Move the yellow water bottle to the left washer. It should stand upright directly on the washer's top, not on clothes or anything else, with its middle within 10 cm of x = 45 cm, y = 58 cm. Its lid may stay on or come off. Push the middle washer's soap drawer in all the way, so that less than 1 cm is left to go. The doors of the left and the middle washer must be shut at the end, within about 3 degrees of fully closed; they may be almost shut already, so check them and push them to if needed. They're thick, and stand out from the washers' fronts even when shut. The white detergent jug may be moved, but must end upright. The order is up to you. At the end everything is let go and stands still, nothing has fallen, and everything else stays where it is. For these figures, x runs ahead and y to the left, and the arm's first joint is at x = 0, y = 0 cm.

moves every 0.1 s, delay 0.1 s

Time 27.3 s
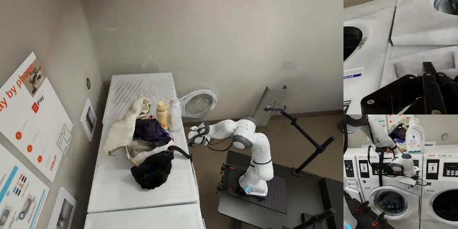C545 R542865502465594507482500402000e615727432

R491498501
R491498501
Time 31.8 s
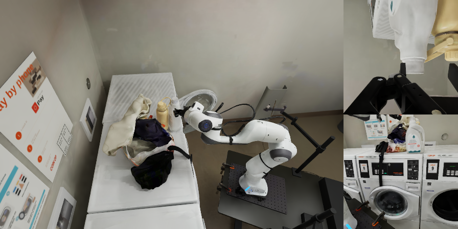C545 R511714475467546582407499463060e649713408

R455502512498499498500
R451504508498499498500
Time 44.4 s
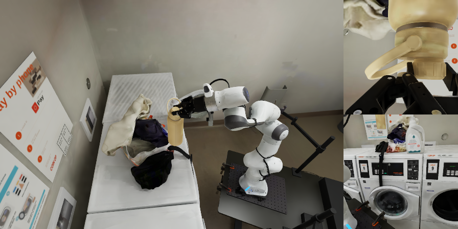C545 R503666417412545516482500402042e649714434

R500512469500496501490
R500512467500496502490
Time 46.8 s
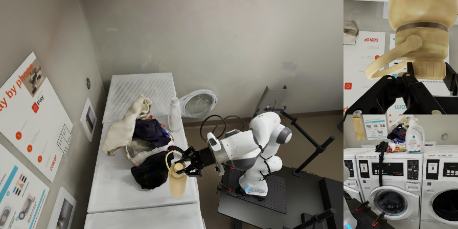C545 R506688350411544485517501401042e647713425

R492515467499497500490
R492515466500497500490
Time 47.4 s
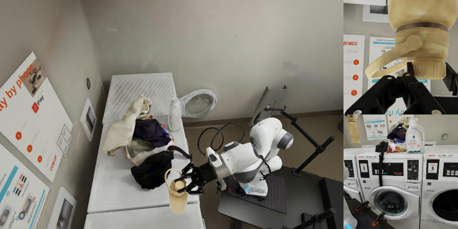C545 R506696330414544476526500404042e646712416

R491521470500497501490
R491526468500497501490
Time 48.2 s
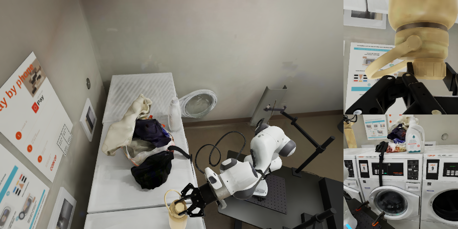C545 R507710315415544472532501405042e646713408

R492527503
R492522506
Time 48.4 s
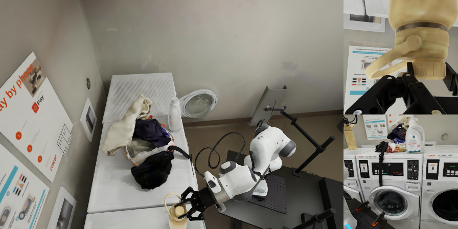C545 R507715313415545472532501405042e646713407

R493519508
R493516508
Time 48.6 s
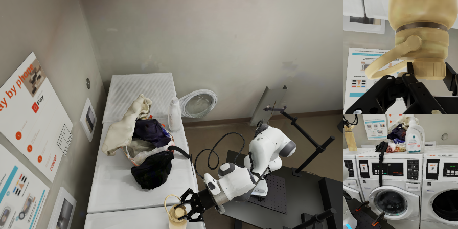C545 R506718313415544472532501405042e646713407

R494514508
R494511508
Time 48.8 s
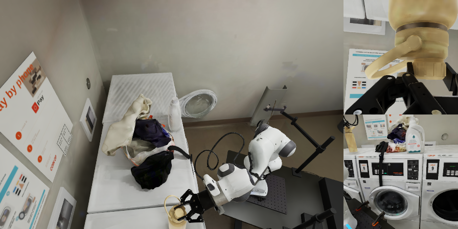C545 R506720313415544473531502405042e646713407

R495511508
R495511508
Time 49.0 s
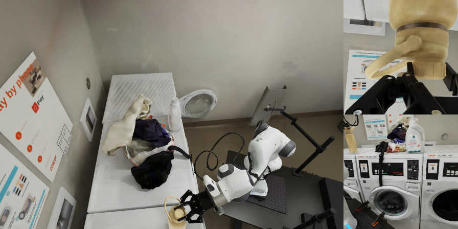C545 R506722313415544473531502405042e646713407

R495511508
R495511509
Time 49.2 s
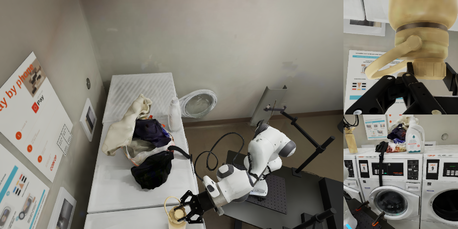C545 R506722313414544473531502405042e646713407

R495508509
R494505509
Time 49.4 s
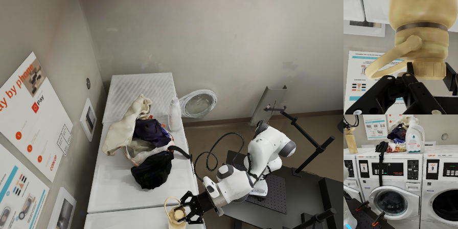C545 R506724313414544473531502405042e646713407

R495504509
R495504509
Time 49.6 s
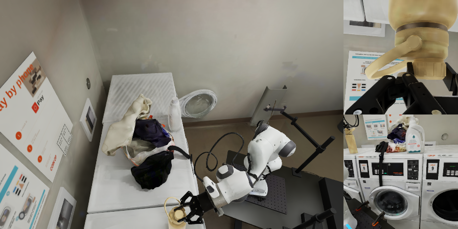C545 R506724313414544473531502405042e646713408

R495504509
R495504509
R495504509
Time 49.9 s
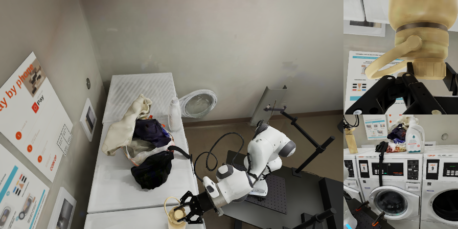C545 R506724313414544473531501405042e646713408

R497504507
R498505505
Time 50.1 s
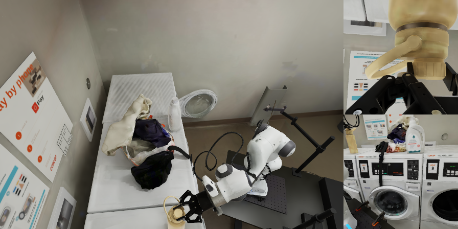C545 R505724314414543473530500405042e646713408

R499505502
R500505501
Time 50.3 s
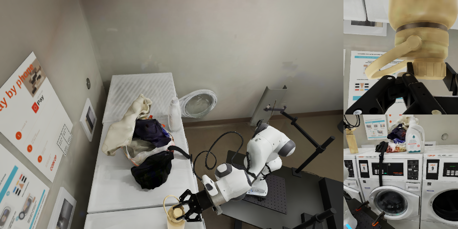C545 R505724315414543473530500405042e646713408

R500505501
R500505501
R500505501
R500505501
R500505501
R500505501
R500505501
R500505501
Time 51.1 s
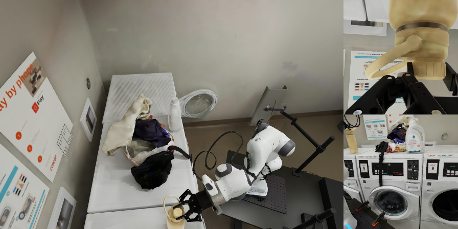C545 R505724315414543473530500405042e646713409

R500505501501500499521
R500505501501500499521
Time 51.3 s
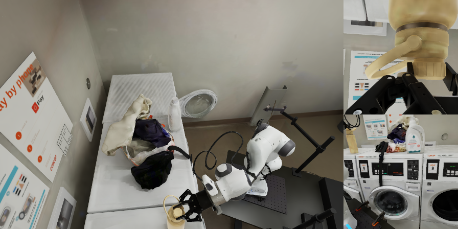C545 R505724315414543473530500405042e646713409

R500505501501500499521
R500502500500500499514
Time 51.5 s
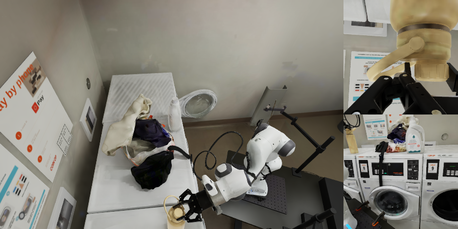C545 R505725315414543473530500405053e646713409

R500500499500500499505
hold
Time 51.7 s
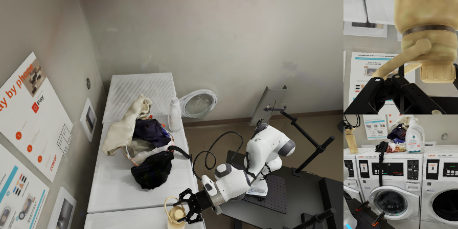C545 R505725315414543473530500405063e646713409

hold
hold
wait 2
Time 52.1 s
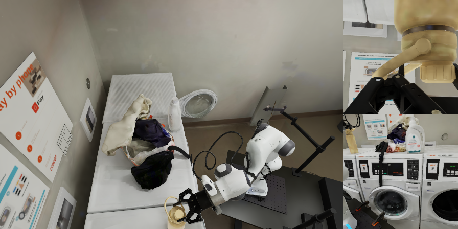C545 R505725315414544473530500405063e646713409

hold
hold
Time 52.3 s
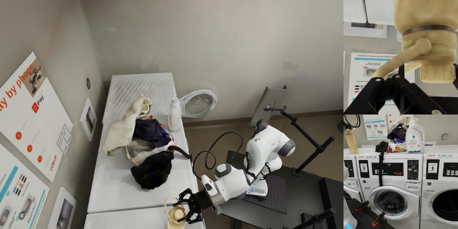C545 R505725315414544473531500405063e646713409

R516484504500500500512
R533469509500500500512
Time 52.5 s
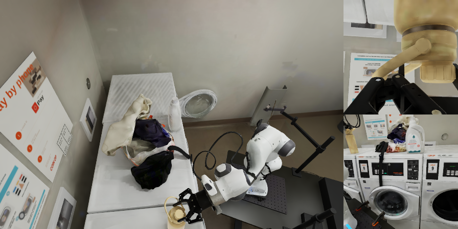C545 R505725315415544473530500405064e646713409

R548454513500500501522
R556442516498499502513
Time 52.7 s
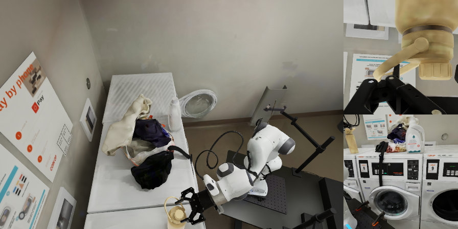C545 R508723316415546475529502404075e646713412

R543454515497499502512
R526471511497499502500
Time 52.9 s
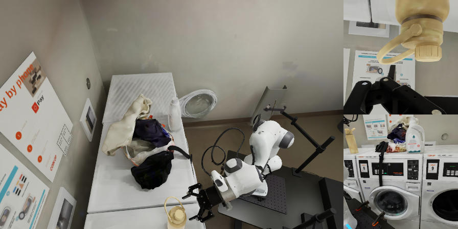C545 R516715318415546475529502404086e647712420

R511488506498499502500
R504498501
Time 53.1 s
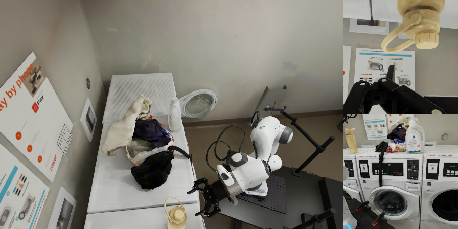C545 R520710321415546473530500405088e648713425

R502499499
R502497498499499503500
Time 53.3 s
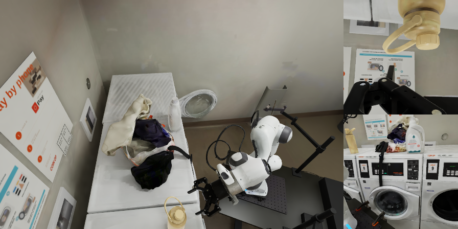C545 R520711321415546474530501405088e648713426

R502495499499499503500
R501495500
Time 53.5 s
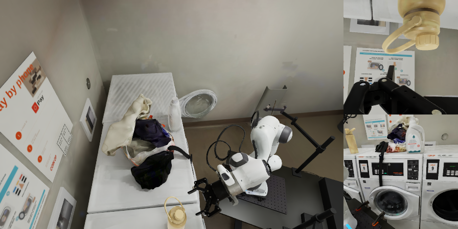C545 R520711320415545474530501405088e648713426

R501497500
hold
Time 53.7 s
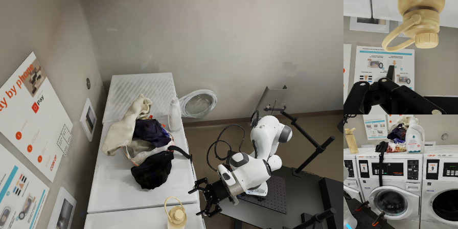C545 R521710320414544473530501405088e647713427

hold
hold
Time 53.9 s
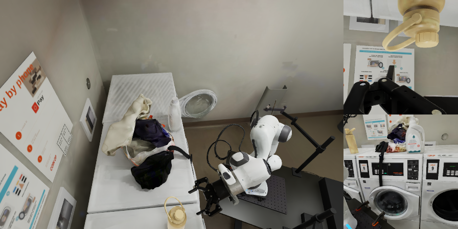C545 R521710321414544473530501405088e647713427

hold
hold
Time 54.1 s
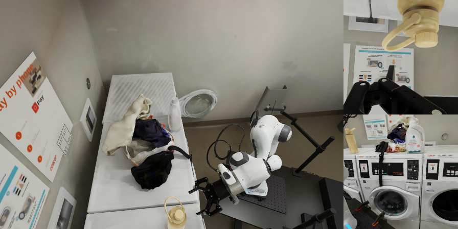C545 R521710320414544472531500405088e647713427

hold
hold
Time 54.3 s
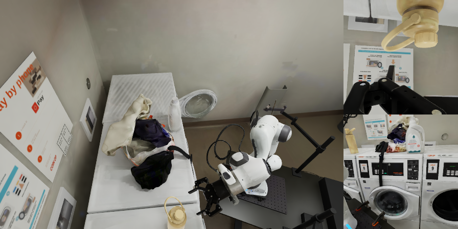C545 R521710320414544472531500405088e647713427

hold
hold
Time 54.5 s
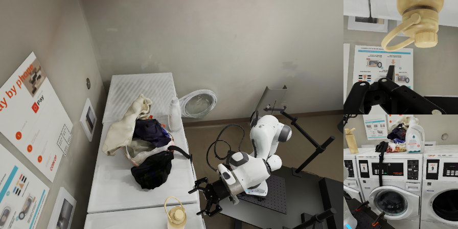C545 R521710320414544472531500405088e647713427

hold
hold
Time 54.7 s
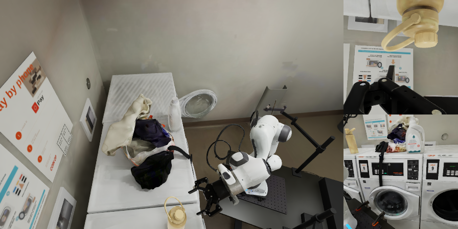C545 R521710320414544472531500405088e647713427

hold
hold
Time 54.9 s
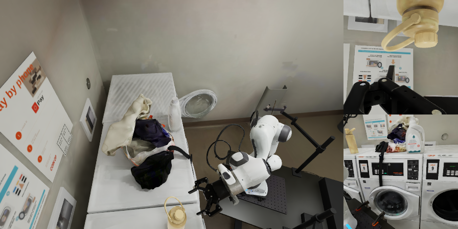C545 R521710320414544472531500405088e647713427

hold
hold
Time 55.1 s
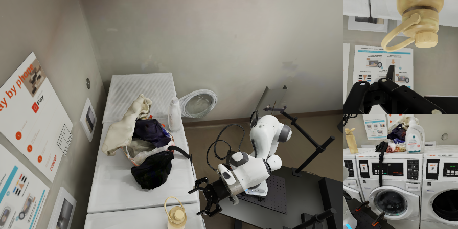C545 R521710320414544472531500405088e647713427

hold
hold
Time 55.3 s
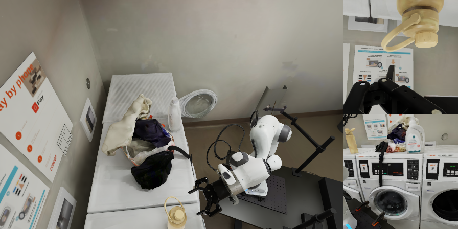C545 R521710320414544472531500405088e647713427

done
